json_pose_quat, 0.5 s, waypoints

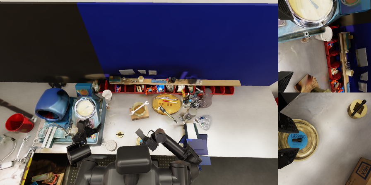R 244 -64 94, 19 18 -97, 70 -71 1, 33. L 371 325 266, 77 -23 -59, -27 -96 3, 103. Camera 61 -39 1402, 45 2 -89, 2 -100 -1
{"right": {"position": [0.244, -0.064, 0.094], "rotation": [0.046, -0.917, -0.377, -0.124], "gripper": 0.033}, "left": {"position": [0.371, 0.325, 0.266], "rotation": [0.074, 0.886, -0.114, 0.444], "gripper": 0.103}}

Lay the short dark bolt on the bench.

{"right": {"position": [0.248, -0.058, 0.034], "rotation": [0.048, -0.918, -0.376, -0.119], "gripper": 0.032}}
